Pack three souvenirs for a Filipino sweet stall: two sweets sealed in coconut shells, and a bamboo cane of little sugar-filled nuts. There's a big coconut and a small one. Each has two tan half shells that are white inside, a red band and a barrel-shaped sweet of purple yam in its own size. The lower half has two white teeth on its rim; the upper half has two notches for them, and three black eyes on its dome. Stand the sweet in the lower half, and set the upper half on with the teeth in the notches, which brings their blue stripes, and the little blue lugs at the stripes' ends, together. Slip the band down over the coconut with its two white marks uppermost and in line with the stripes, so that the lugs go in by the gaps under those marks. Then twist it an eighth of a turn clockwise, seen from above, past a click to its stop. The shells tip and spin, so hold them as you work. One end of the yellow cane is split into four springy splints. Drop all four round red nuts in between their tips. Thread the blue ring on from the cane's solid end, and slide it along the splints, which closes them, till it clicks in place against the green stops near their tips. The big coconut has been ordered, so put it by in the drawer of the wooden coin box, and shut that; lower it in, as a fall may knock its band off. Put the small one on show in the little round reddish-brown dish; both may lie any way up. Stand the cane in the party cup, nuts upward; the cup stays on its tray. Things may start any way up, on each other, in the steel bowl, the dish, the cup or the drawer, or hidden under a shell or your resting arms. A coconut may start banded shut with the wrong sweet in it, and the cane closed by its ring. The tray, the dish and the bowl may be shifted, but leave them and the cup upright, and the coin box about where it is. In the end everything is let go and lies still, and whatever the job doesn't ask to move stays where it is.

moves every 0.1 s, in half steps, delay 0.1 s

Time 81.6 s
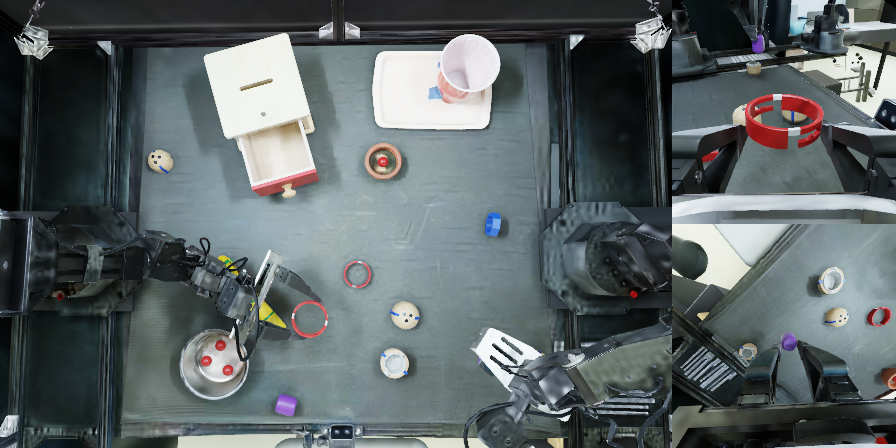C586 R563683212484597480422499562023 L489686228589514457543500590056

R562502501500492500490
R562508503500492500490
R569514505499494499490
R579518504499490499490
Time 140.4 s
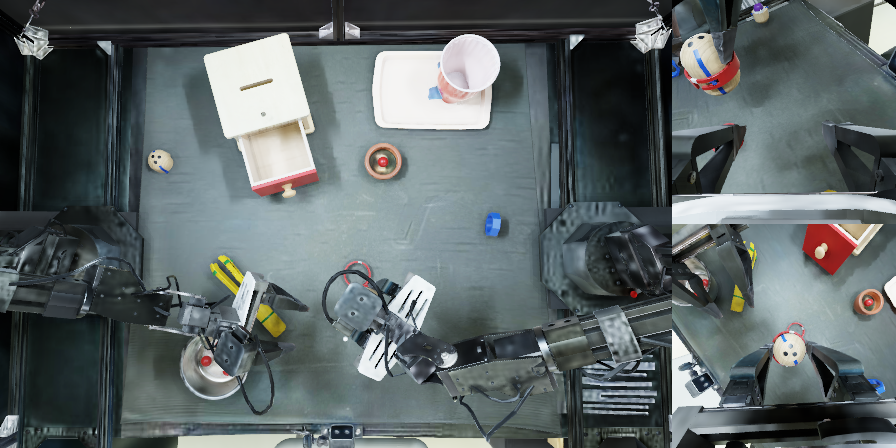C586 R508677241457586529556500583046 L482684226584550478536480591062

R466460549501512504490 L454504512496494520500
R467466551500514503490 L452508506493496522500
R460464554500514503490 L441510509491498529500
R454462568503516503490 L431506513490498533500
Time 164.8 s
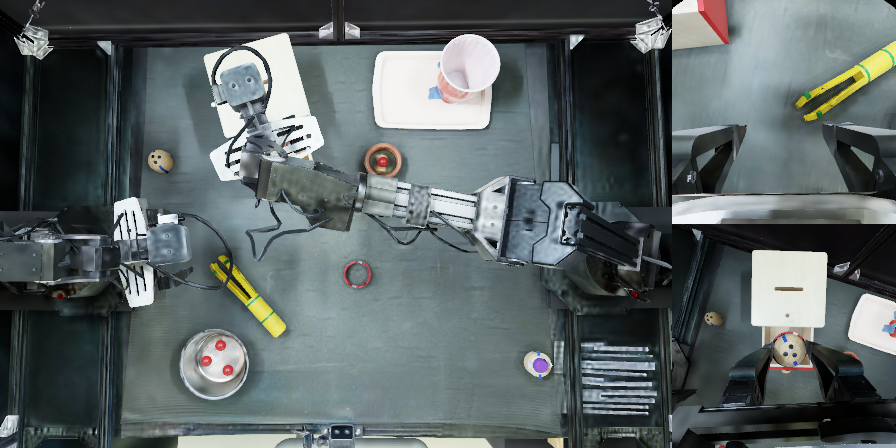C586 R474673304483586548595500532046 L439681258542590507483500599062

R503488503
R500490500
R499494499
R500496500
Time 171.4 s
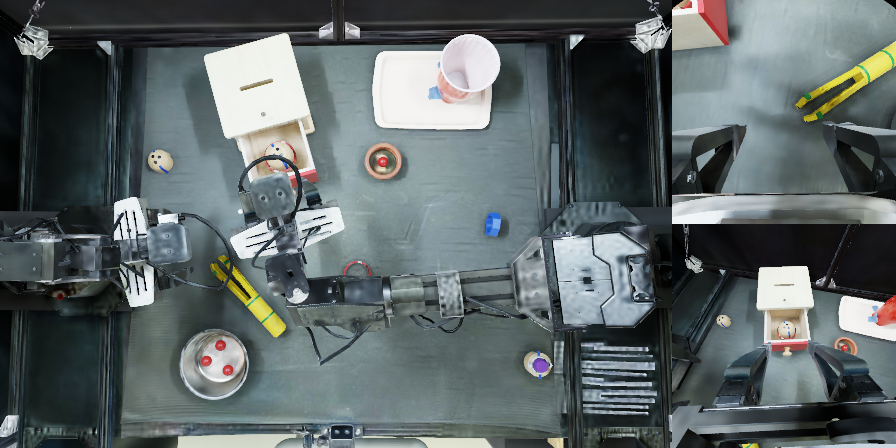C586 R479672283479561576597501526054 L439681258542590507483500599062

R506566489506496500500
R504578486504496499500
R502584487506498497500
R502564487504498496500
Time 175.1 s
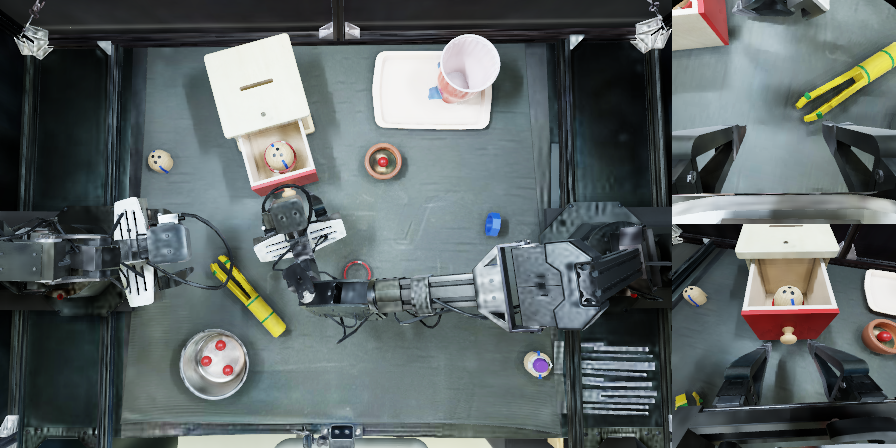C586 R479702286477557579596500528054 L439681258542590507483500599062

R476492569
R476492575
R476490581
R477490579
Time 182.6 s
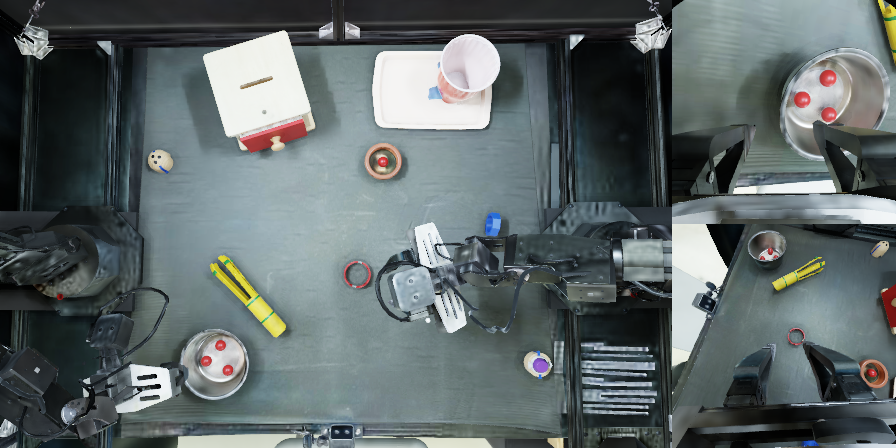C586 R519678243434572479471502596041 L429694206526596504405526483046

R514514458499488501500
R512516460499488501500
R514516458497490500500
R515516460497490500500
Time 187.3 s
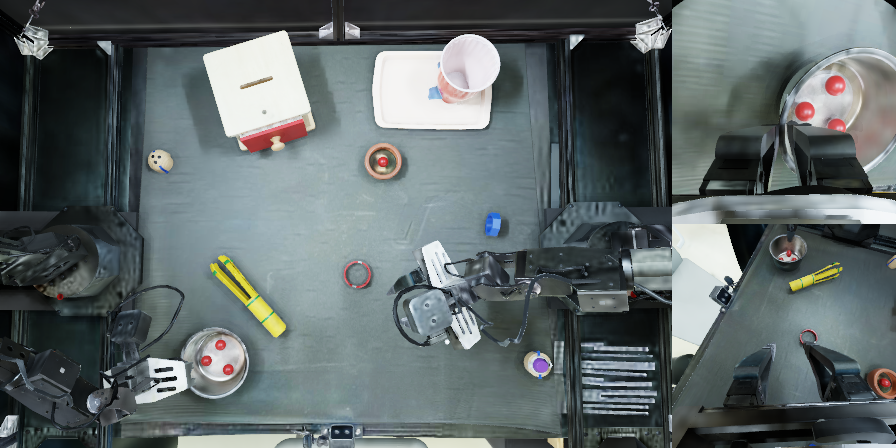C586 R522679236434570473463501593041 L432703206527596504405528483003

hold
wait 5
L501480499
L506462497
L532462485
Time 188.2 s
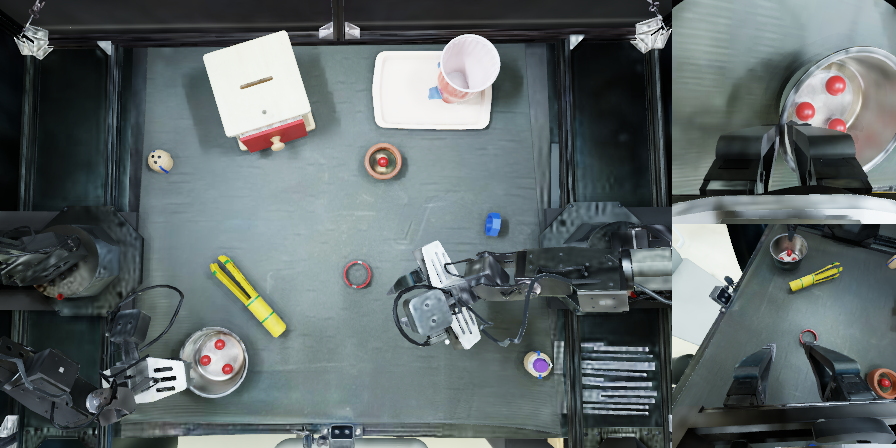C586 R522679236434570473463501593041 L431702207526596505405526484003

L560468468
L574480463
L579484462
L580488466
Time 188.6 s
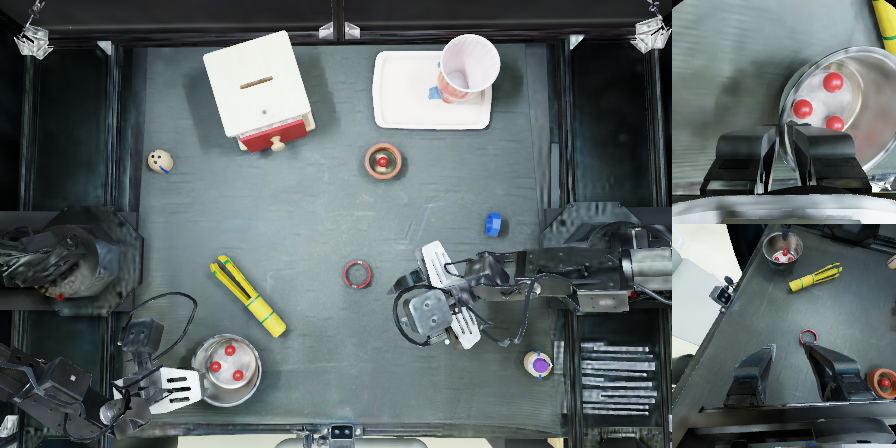C586 R522679236434570473463501593041 L441699203526596505405526484003

L582488472
L583490482
L587490489
L588490496
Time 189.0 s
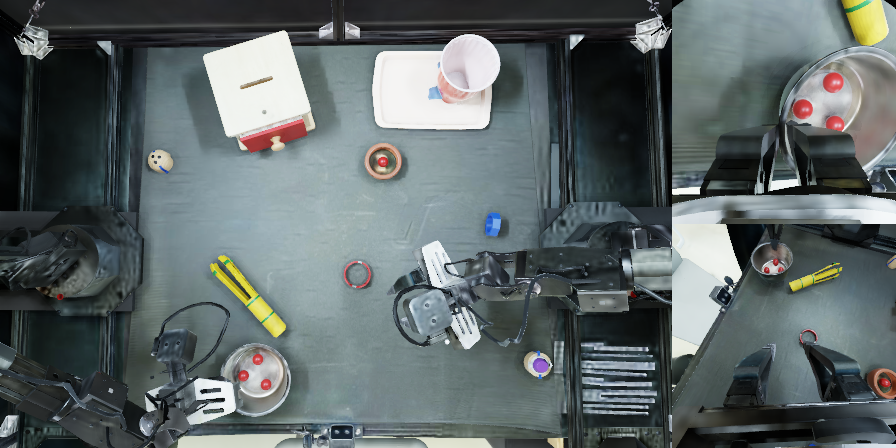C586 R522679236434570473463501593041 L454699200526597505405526484003

L588488496
L589488498
L589488498
L585488499
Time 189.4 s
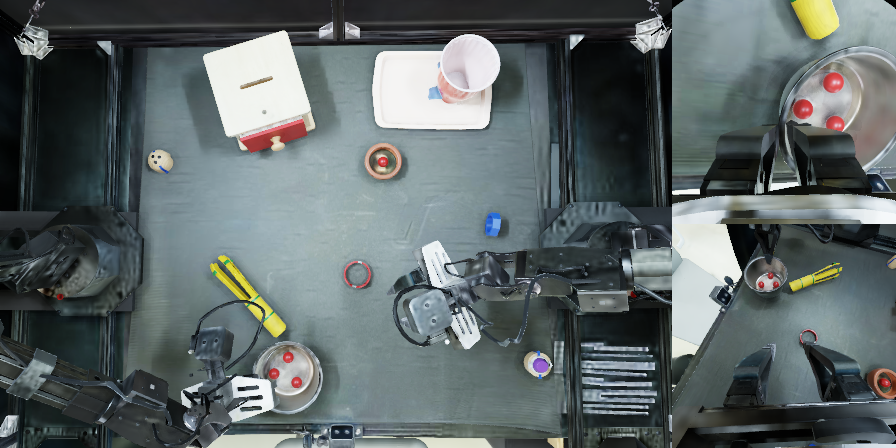C586 R522679236434570473463501593041 L468700201525597505405526484003

L574488498499498496498
L562486498
L553490496
L544494495
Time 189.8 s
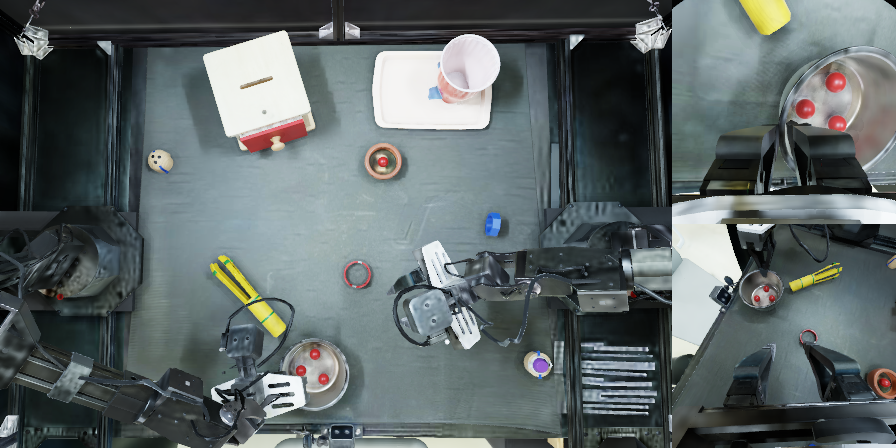C586 R522679236434570473463501593041 L478701202525597505405526483003

L537492496
L532490493
L522492494
L517494492497500494498
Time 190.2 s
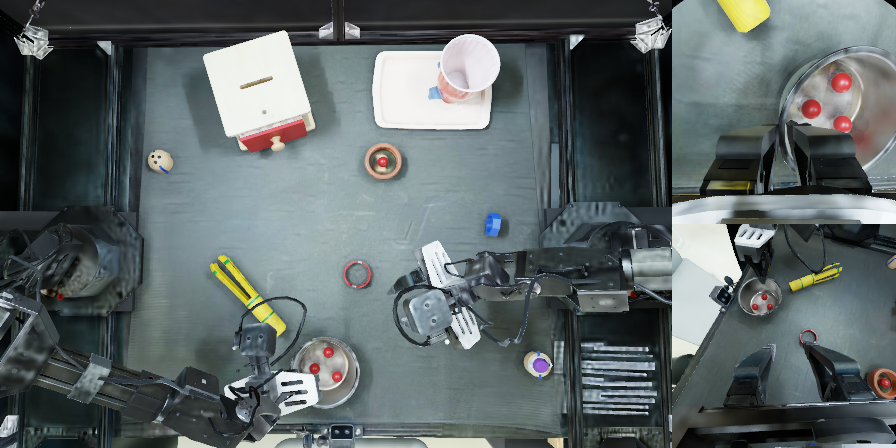C586 R522679236434570473463501593041 L481703202525597505405525483003

L516496491497500494498
L513502494
L512500495
L509498498
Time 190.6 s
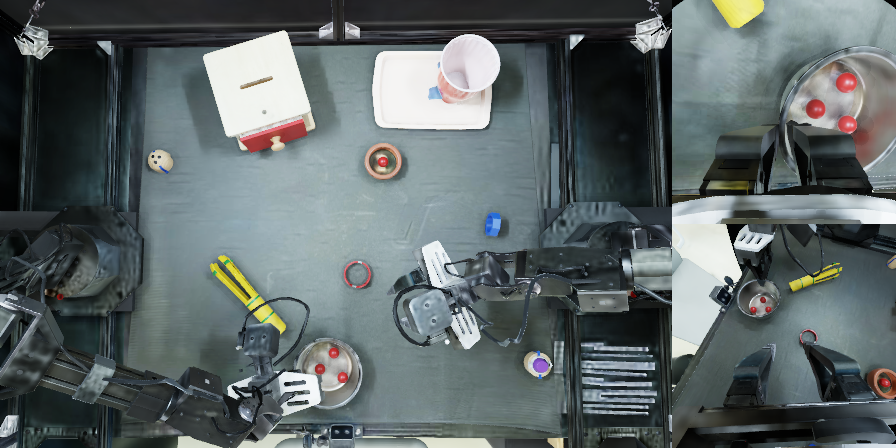C586 R522679236434570473463501593041 L482703201526596505405527484003

L506496497
L507498499
L506496497
L506498497
L506498497
L507498499
L506496497
L506496497
L506496497
L506496497
L506496497
L506496497
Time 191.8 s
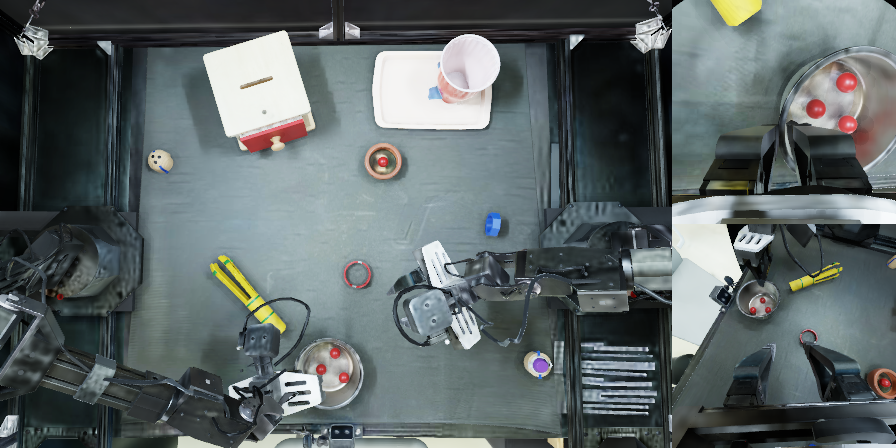C586 R522679236434570473463501593041 L482703201527596505405527483003

L504498499
R488486487503502495492 L504496499499500499540
R479472473505502488492 L504498499499500499540
R460462455508500482500 L499484499499500499538
R451462448511498477500 L495470497499500499519
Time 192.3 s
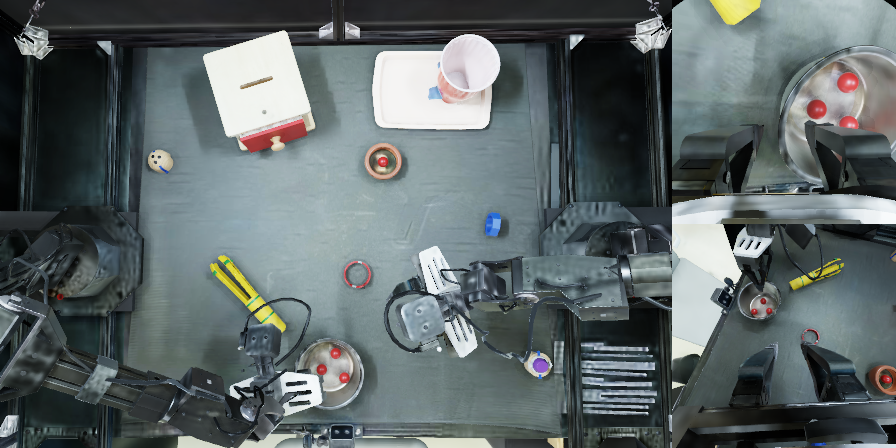C586 R519677232439576476466503594033 L483704201526596505405527483045

R457472458511500482500 L495468497499500499506
R454480455512500481500 L487456504496498498500
R445486450513504478500 L481446512494494500500
R446490449510504478500 L476450516494492500500
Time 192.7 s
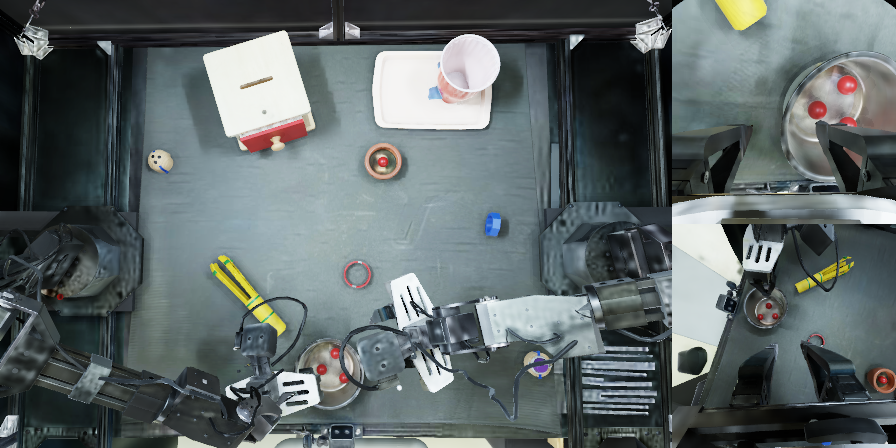C586 R512674224451585482469503595033 L481699202526597504405526481051

R449498446510502478500 L469472541493482504500
R446504449510504478500 L461488562488476508500
R454504455508504482500 L464496562488476508500
R460518458507502483500 L464498565487474506500
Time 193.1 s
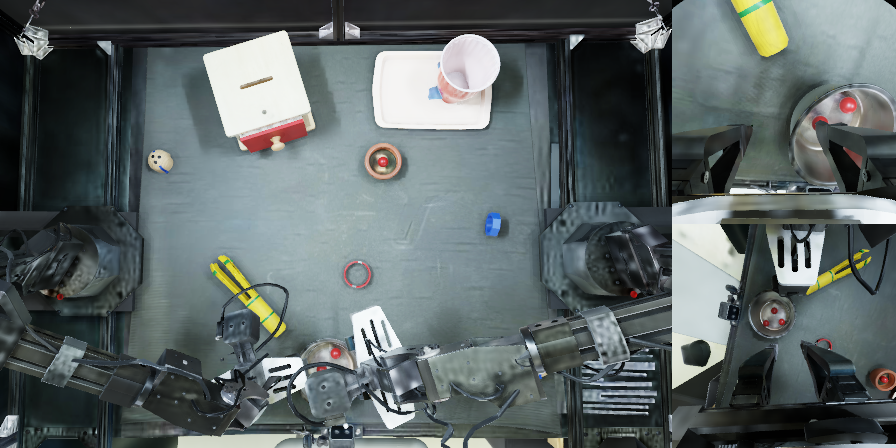C586 R504676216464593488472502596033 L476697210521598502407521469051

R460532461506502486500 L458498564485472508500
R465532467506502489500 L461500559488474508500
R471540470503502492500 L463500557488474508500
R475550474503502495500 L463502557488476508500
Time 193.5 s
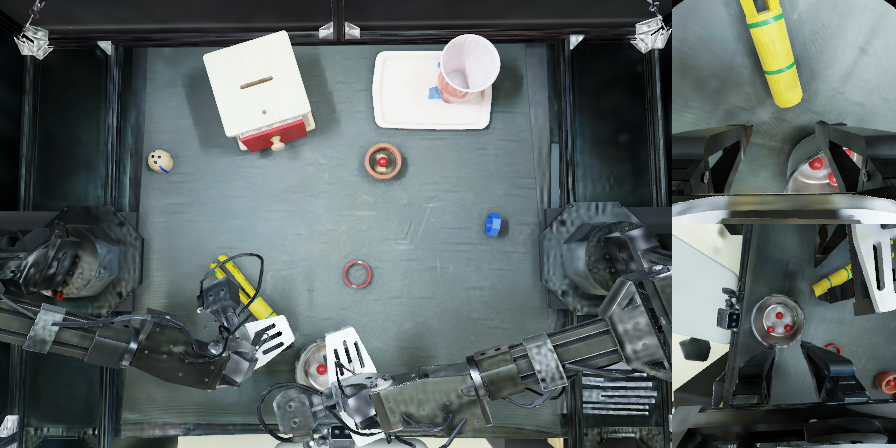C586 R498684210474596492473501596033 L469698221517599498413514453051

R476554479503502495500 L463502557487476506500
R481530482 L474502540491484505500
R482520486500502500500 L476502530493488504500
R484520488 L476502527494490505500
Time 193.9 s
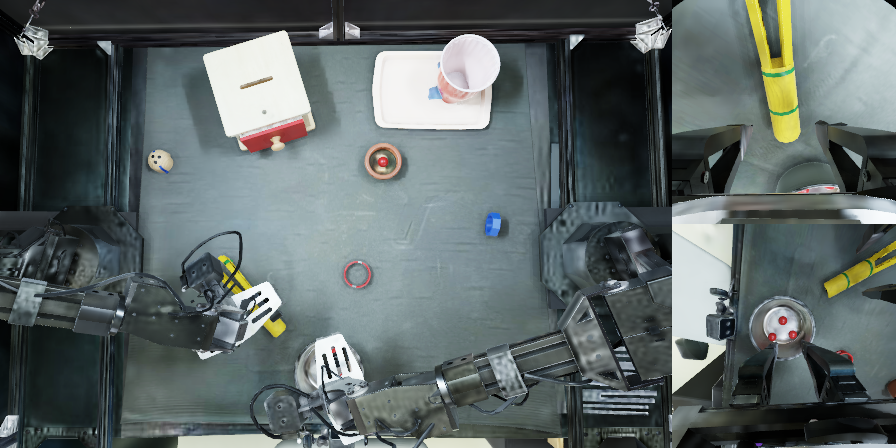C586 R496694208478597494474500597033 L465698229514599495419508442051

R484518488 L477502528494488505500
R485514486500500503500 L479502524496490504500
R487508488 L482502519497492503500
R488504489500500503500 L484500515497494503500
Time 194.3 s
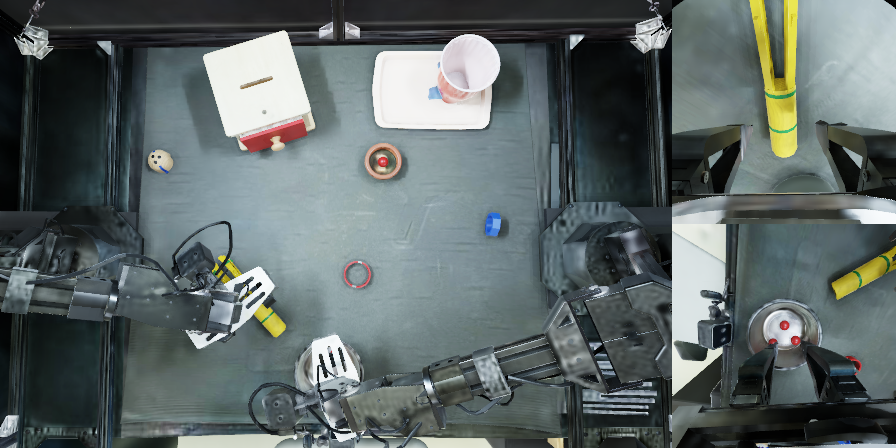C586 R495700207480598495475500597033 L463699233512599493423505437051

R488500489 L486500515496494501500
R486500491500502503500 L485502513496496501500
R486498491 L485502513497496503500
R488498489 L485500511497496503500
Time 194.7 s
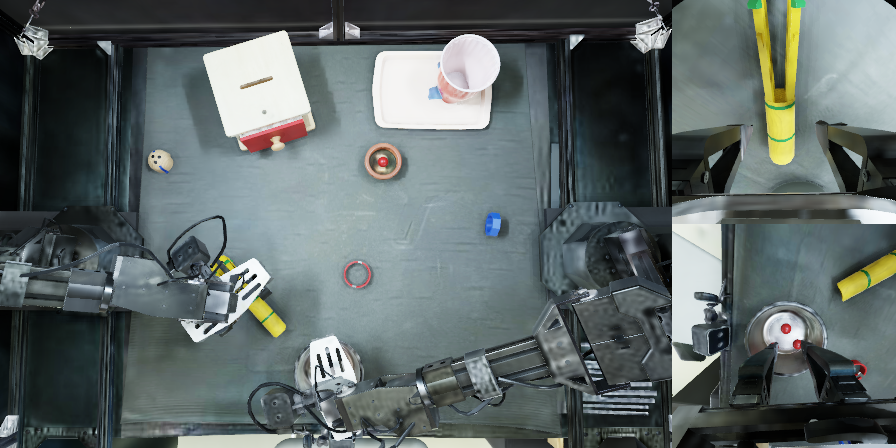C586 R495703206481598496476500597033 L461699235512599491425503434051

R491492492 L487502506
R489488494 L490502504
R489484494 L492502500
R490484495 L493502501
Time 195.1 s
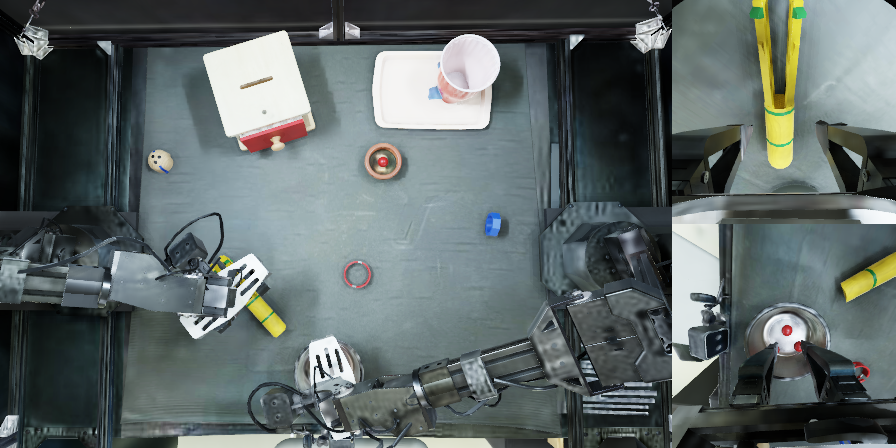C586 R495704206481598496476500597033 L460699236511599491426502433051

R490482495 L493502501
R491482492 L493500501
R493484495
R495488497
R496490501
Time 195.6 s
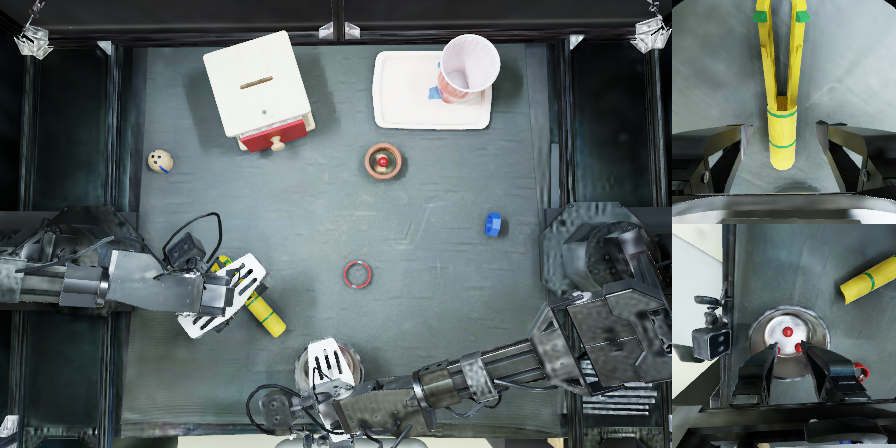C586 R494703205480598496476499597033 L460699236511599491426502433051

R496490498
R497494500
R497492500
R500494500
R499494501
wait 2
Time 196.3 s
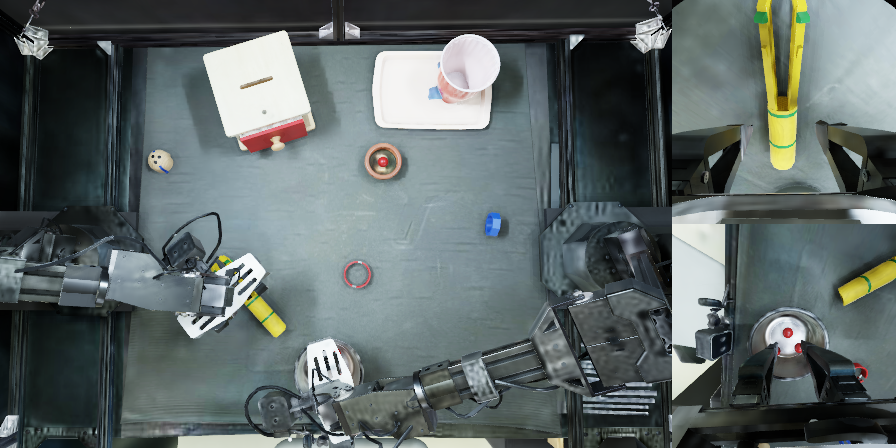C586 R493702205479598495476499597033 L460699236511599491426502433051

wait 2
R497514500 L504520499
R495528497500500503500 L509536498
R493534498500500506500 L507544496
R500538500 L504534499
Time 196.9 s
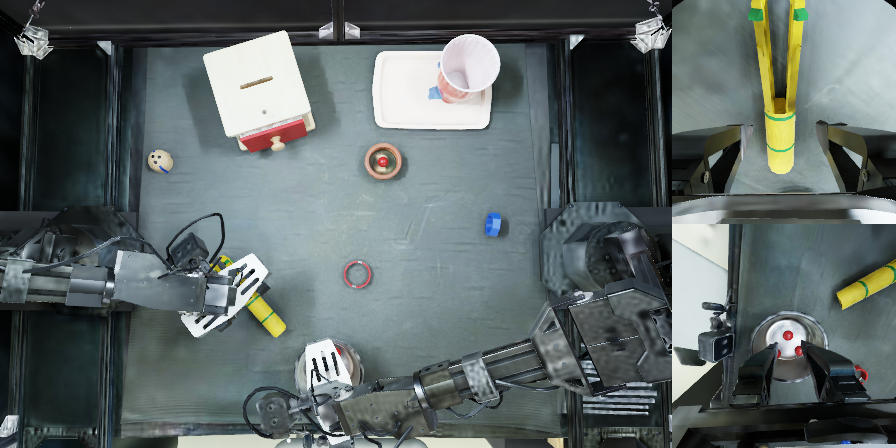C586 R491702204475597494476500597033 L461703236512599491426502433051

R505544503 L504528496
R507546502503500497500 L502528496
R508550500 L500528497
R510548502503500497500 L500524494
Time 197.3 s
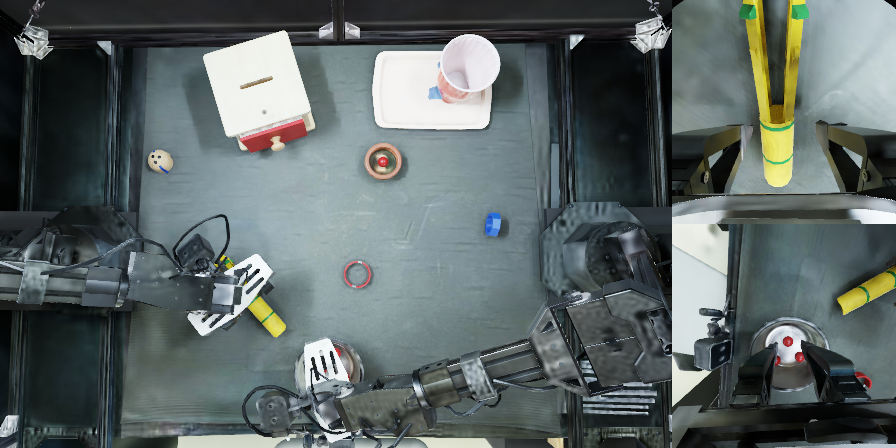C586 R490704204472596494476499597033 L462706236512599491426502433051

R510546502 L499524493
R510546502503500497500 L497524494
R511546501 L499522493
R511540503 L497516494
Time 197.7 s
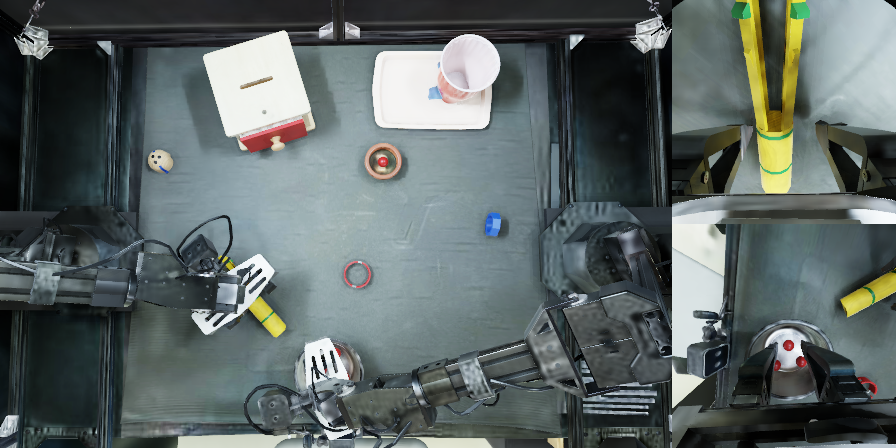C586 R489707204470595494476499597033 L462709236512599491426502433051

R514536504503500495500 L497510494
R514532504503500495500 L496508496
R514530504502500493500 L495508494
R514530504502500493500 L497506494
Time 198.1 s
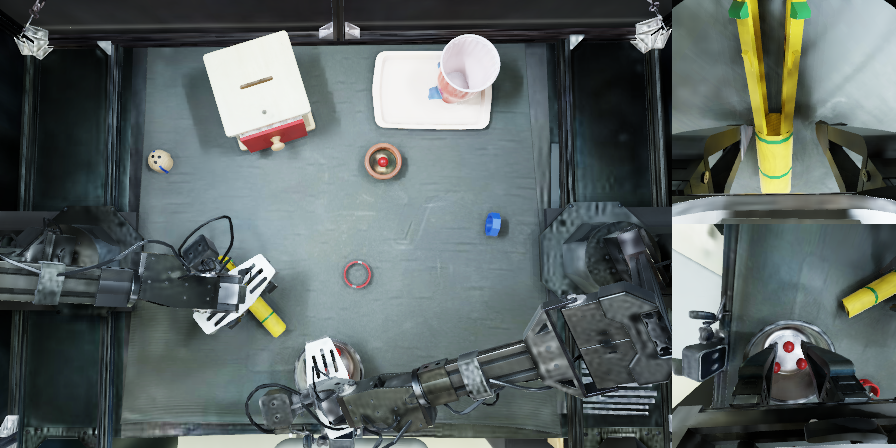C586 R489708204470595494476498597033 L462710236512599491426502433051

R512528505502500493500 L497506494
R510522505 L499504496
R506514500 L497502497
R503508500 L497502497
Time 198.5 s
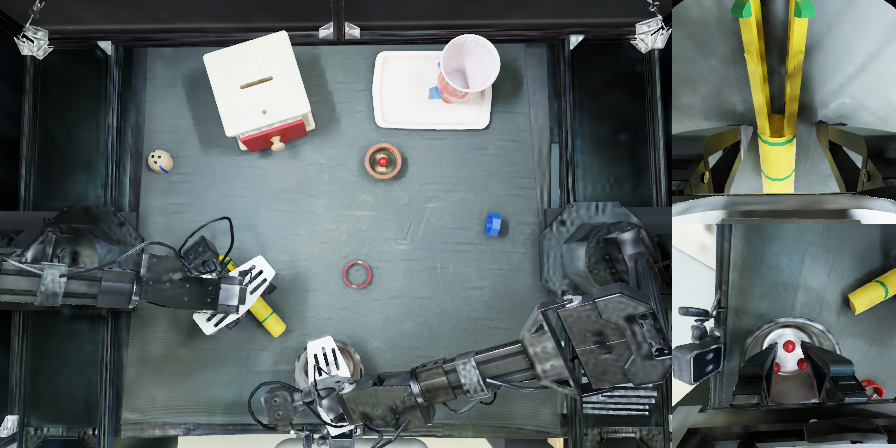C586 R491711204472596495476498597033 L462711235511599491426502433051

R503504500
hold
hold
hold
R500498500501500501467 L501500501500500500460
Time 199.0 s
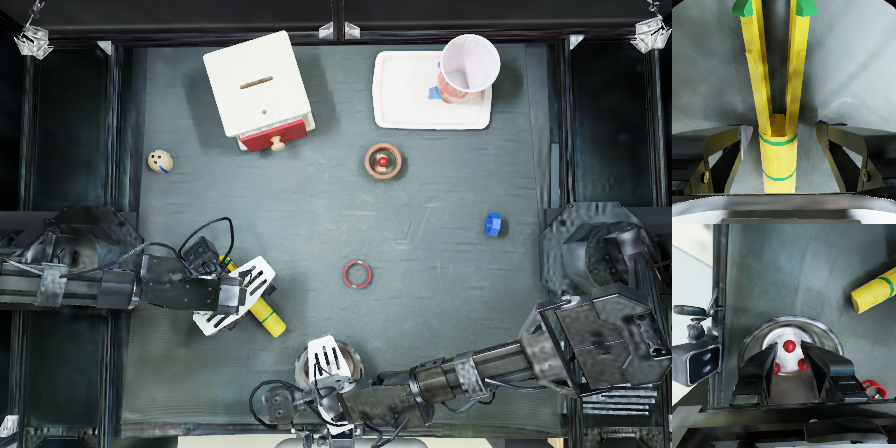C586 R491711205473596495476498597033 L462711235511599491425502433051

R499498499501500501467 L500500500500500500460
R500500500500500500481 L499502501500500500463
R500500500500500500483 L500500500500500500471
R500500500500500500483 L501498501500500500471
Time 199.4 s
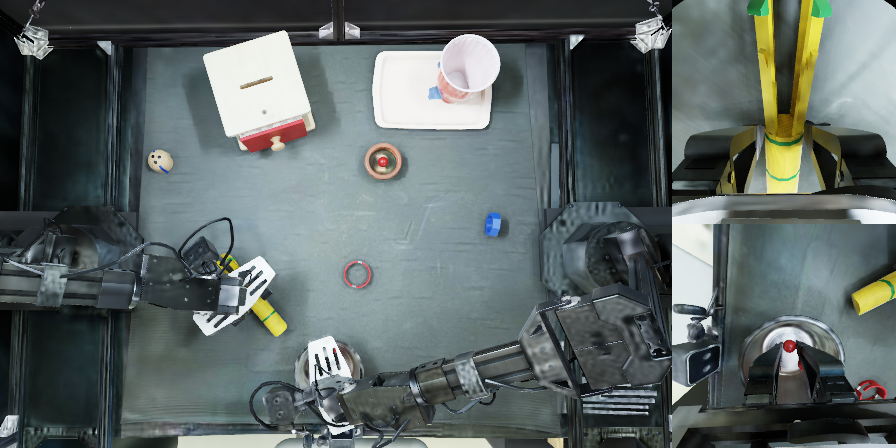C586 R491711204473596495476498597018 L462711235511599491426502433029

R499500501500500500483 L501500501500500500471
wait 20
R500460500 L499462501
R501422499 L499422501
R500388503 L504396504499500496490
R496368504497502505490 L507394505500500492490
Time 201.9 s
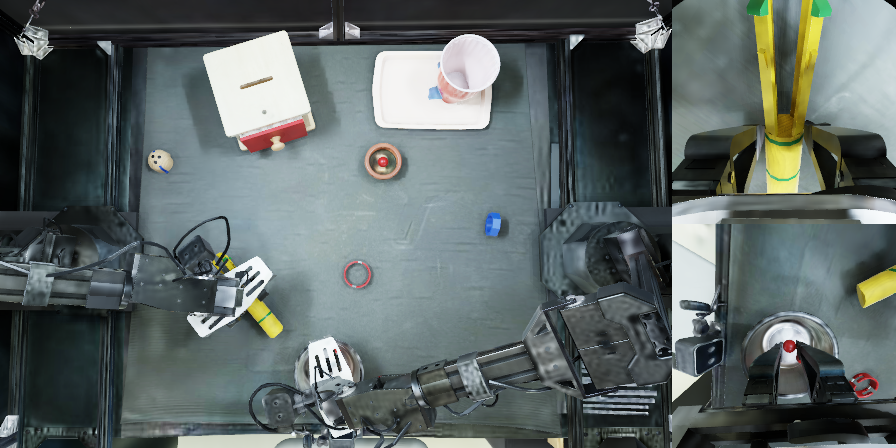C586 R492704205475597496475497597018 L460702235509599490424501435029

R496406504497502505490 L512424505501510483490
R494446503497500505490 L515452505501520475490
R494476503 L521472505502528469490
R494480503 L518484505503528468490
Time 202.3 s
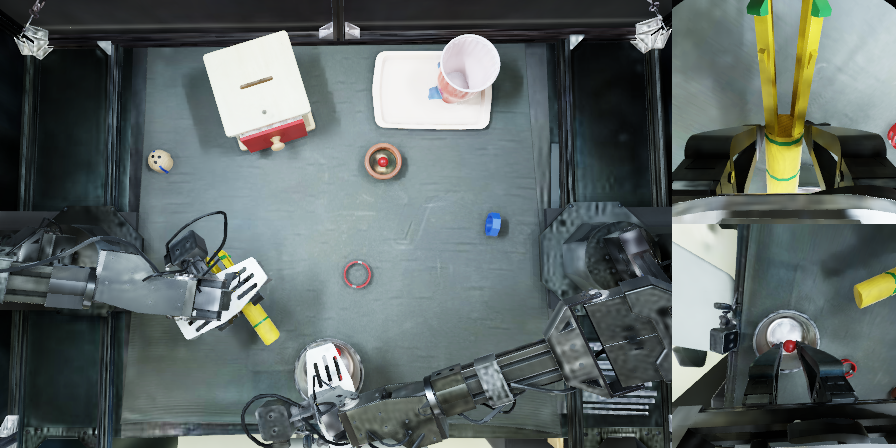C586 R492694205474597496475498597018 L463693235520597490418511444029

R493480501 L515492508506528468490
R493480504 L514492506507528469490
R494484503 L515492508509530468490
R496490501 L515494508512528468490
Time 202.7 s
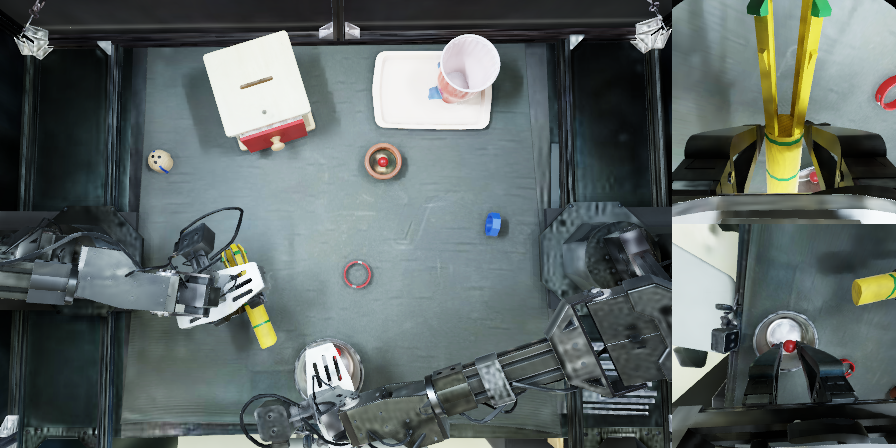C586 R492693205473596495476498597018 L465692236535593488412528463029

R497496500 L515494508512528468490
L515492505515528468490
L515492505515528468490
L515492505516530470490
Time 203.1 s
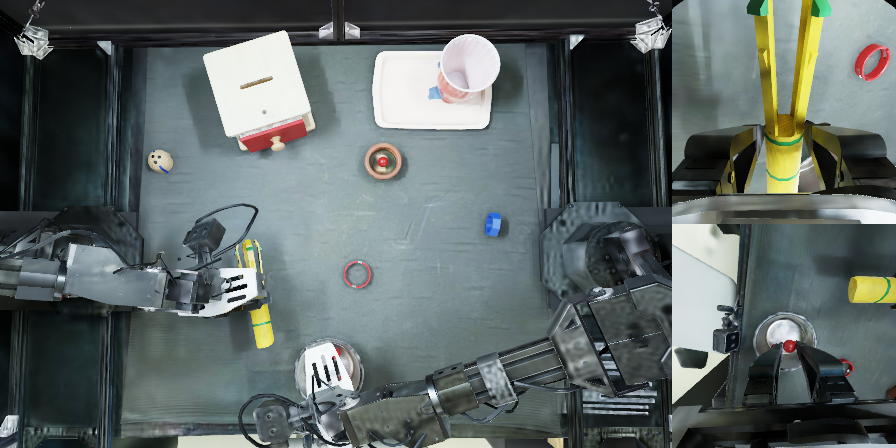C586 R491692205473596495476498597018 L468692237549586488413547483029

L515490505517528468490
L515490505519526470490
L515492505522526470490
L514492504522528470490
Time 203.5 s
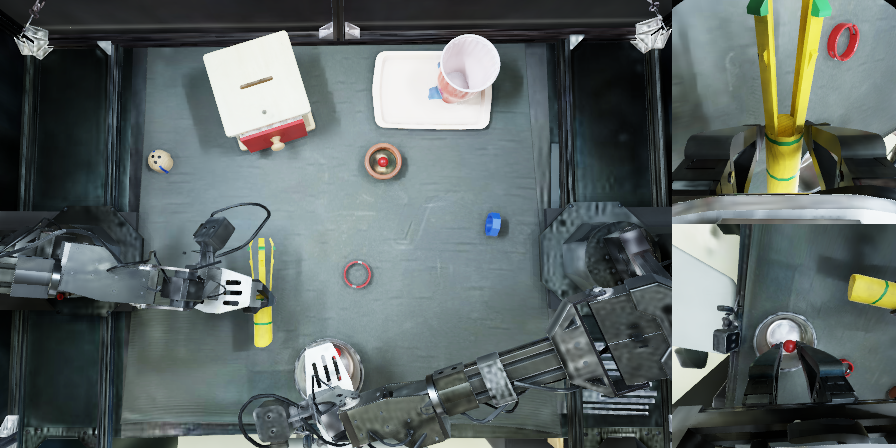C586 R491692205472596495476498597018 L470691237561579488421561504029

L514492504523528474490
L513492502524526479490
L513492502520520474490
L510494502516516470490
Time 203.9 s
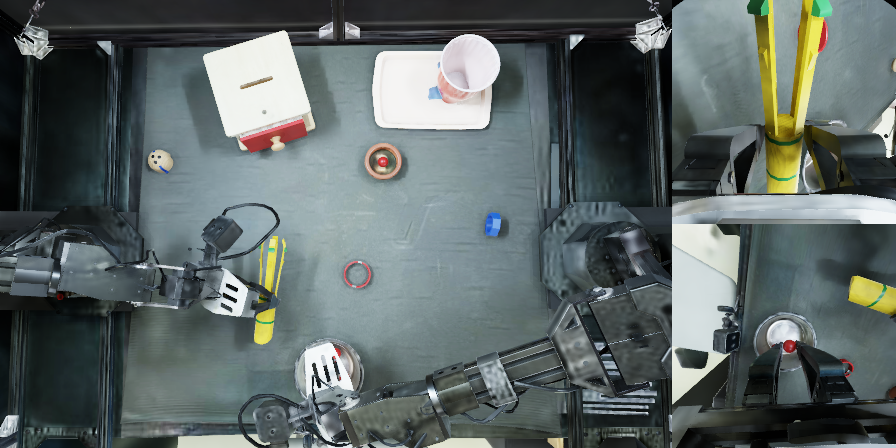C586 R491692205472596495476498597018 L473690237570571488433570526029

L510494502514514477490
L507498502515512487490
L503500500509508495490
hold
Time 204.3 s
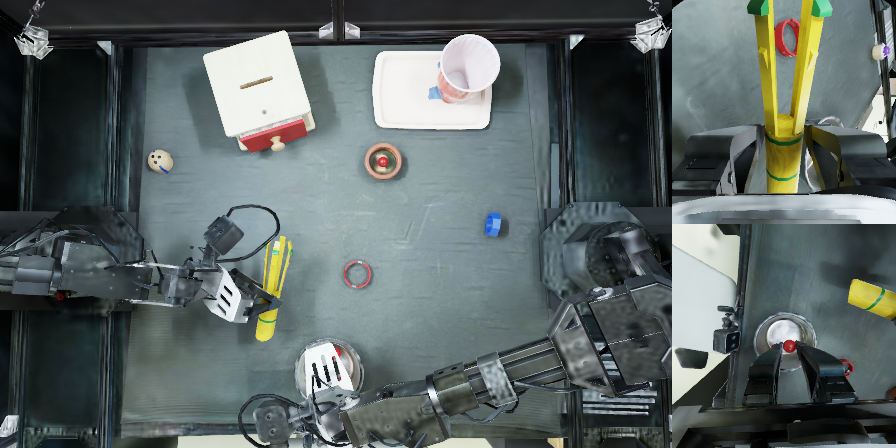C586 R491692205472596495476498597018 L474689238575565487443574536029

hold
hold
L506500500510508491490
L510500502522516483490
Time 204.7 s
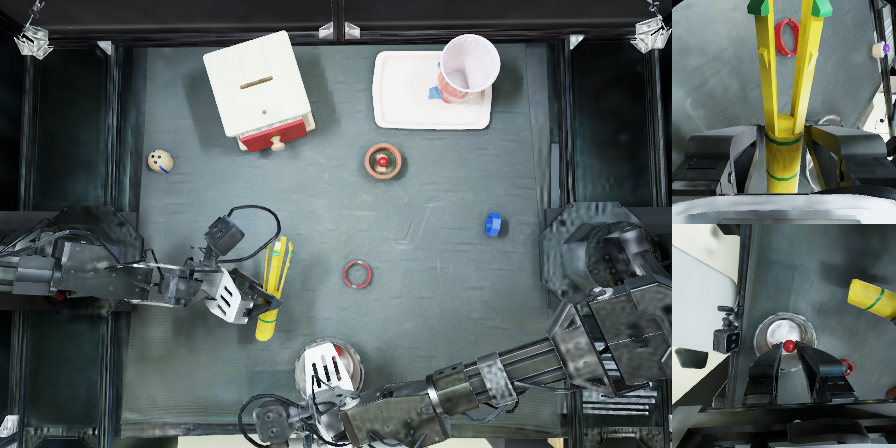C586 R491692205472596495476498597018 L474689238576564487445573539029

L513498502528520478490
L513496502528520475490
L513498499531520475490
L514496501531520475490
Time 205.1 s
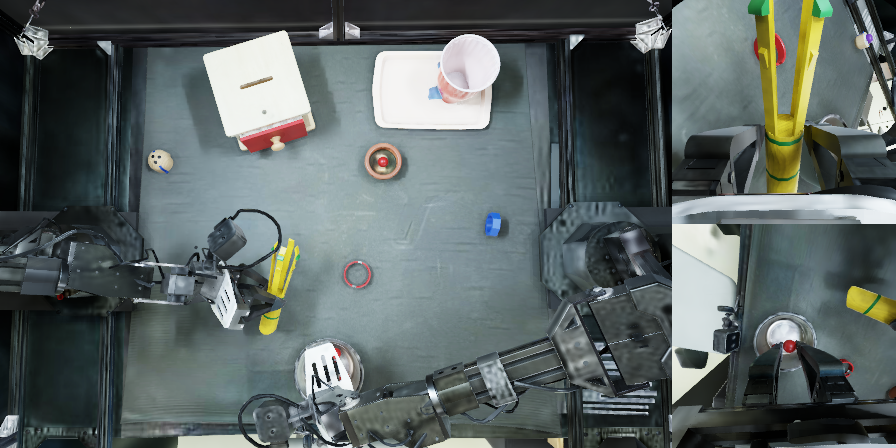C586 R491692205472596495476498597018 L477689239583555488462571560029

L513496499532520476490
L511496501532518476490
L511496501534518475490
L510496499534518478490
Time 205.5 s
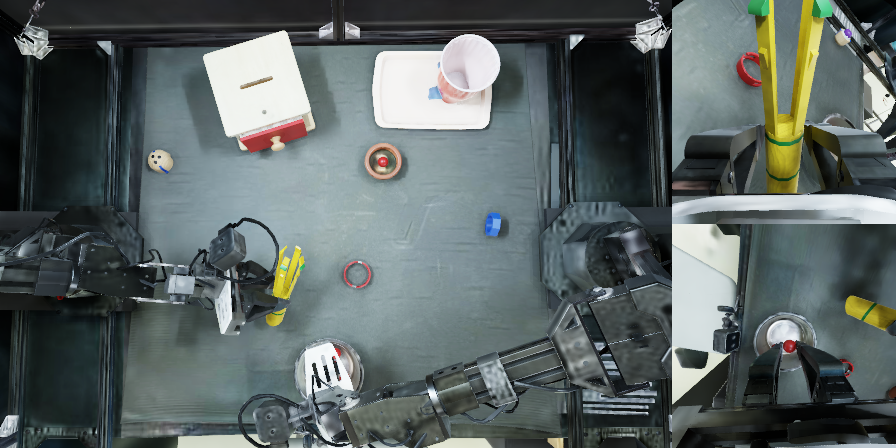C586 R491692205472596495476498597018 L479689239588545489479560577029

R501472510500502503490 L510496499531514480490
R502446520500504506490 L508496500527512482490
R503422527500504508490 L507496499522510483490
R502444523500502506490 L504496499515506489490
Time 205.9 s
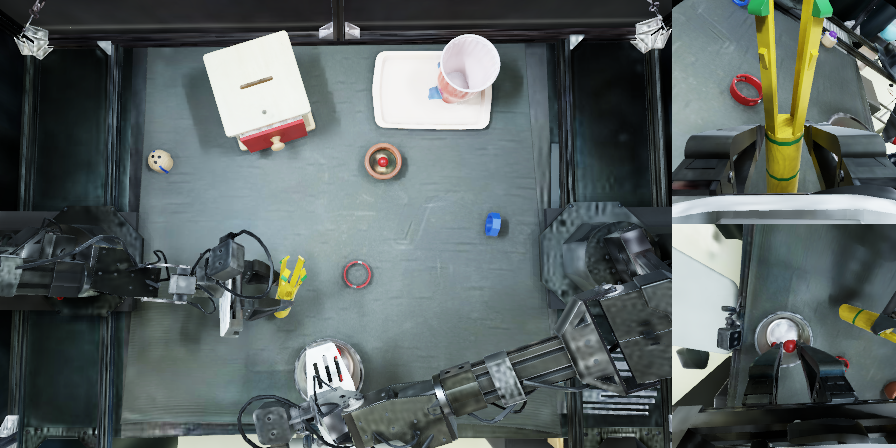C586 R492684207470595495477498597018 L481688239592537489492547588029

R501446526500502506490 L504496499516506488490
R500438527500504506490 L506496500521508487490
R500422530498504507490 L506494500522508486490
R499442523498502507490 L501496499515506489490
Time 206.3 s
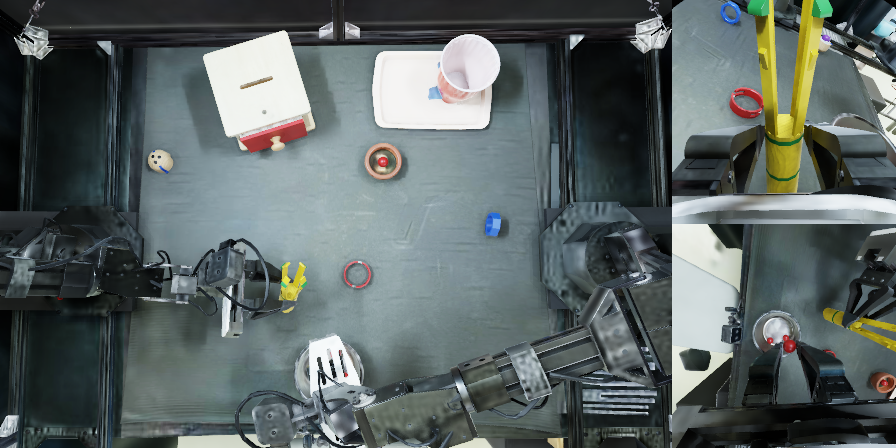C586 R492674211467594495478498598018 L482688239594533489498536593029

R499442523498502507490 L504496499515506489490
R499436525498504507490 L506496500521506487490
R500422530500504508490 L504498502522506486490
R499442523498504507490 L503496500515504489490
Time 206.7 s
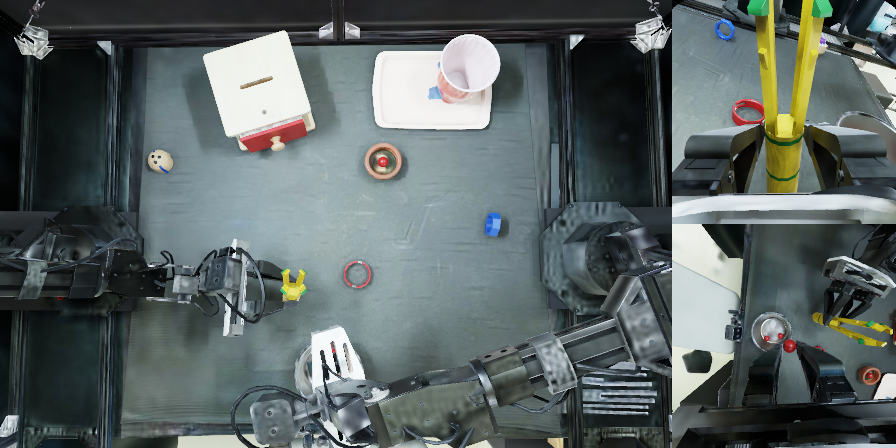C586 R492663216463593494480498598018 L483688240595528489504525597029

R499444525498504507490 L503496497516506488490
R498438528498504507490 L504496499522506486490
R500428533498504510490 L506494500524506484490
R500444545498506513490 L506502500522504486490
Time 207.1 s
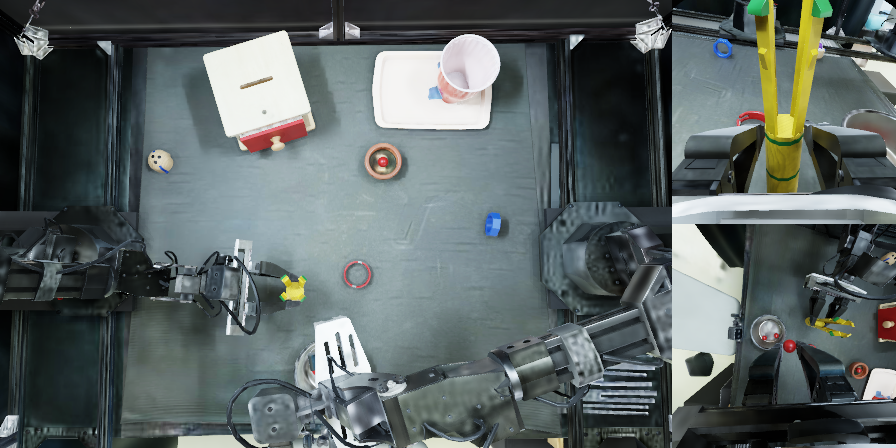C586 R493652220458591494482498598018 L485688240597522489508512599029

R500462557498506515490 L506510500524504484490
R499502568496508517490 L504524499515504489490
R500536569496508517490 L503532497507502493490
R500550557496506514490 L504528499
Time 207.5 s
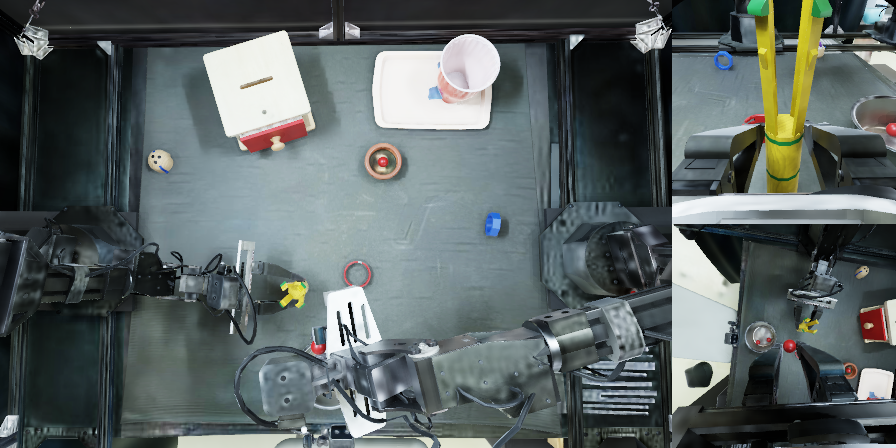C586 R493648231448585494486498599018 L485693240598519489511501599029

R500552545498506510490 L504510499
R501548537498506507490 L500506497
R501544528498504504490 L499506499
R500540524497504503490 L499504496
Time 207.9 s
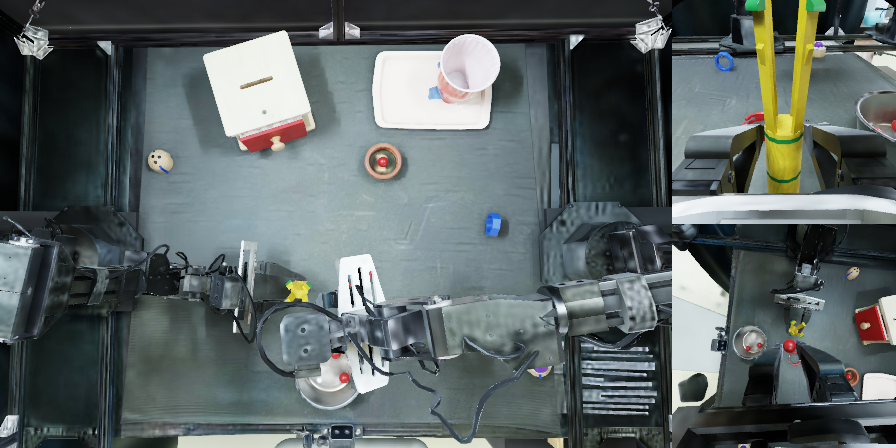C586 R493654237442581494489499599018 L486693240598516490510500599029

R500534521 L497506497
R502532517499502501490 L497506497
R501530516 L497504497
R501528513499502501490 L497504497
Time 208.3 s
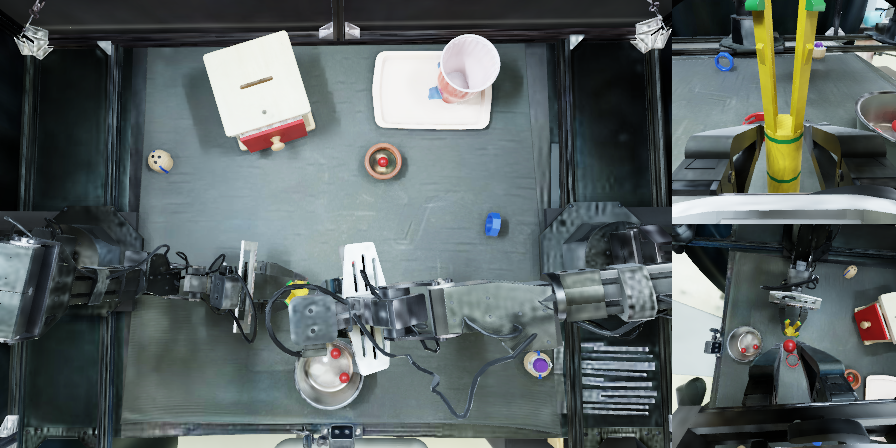C586 R493657240440579494490500599018 L486694240598516490510500599029

R501528513 L497506497
R499530514500502500490 L497504497
R501524510 L497504497
R501518507 L497504497
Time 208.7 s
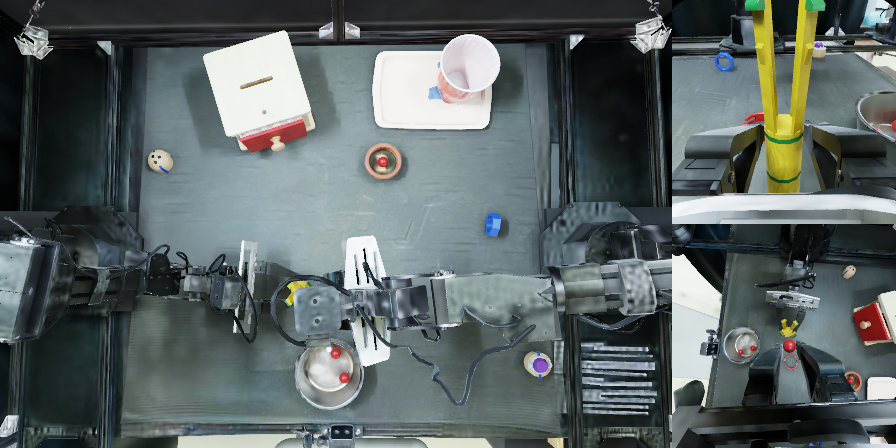C586 R493659242438578494490500600018 L486694240598516490510500599029

R501518501 L497504497
R500516500 L497504497
R500518500 L497504497
R500516503 L497504497
R500516503 L497504497
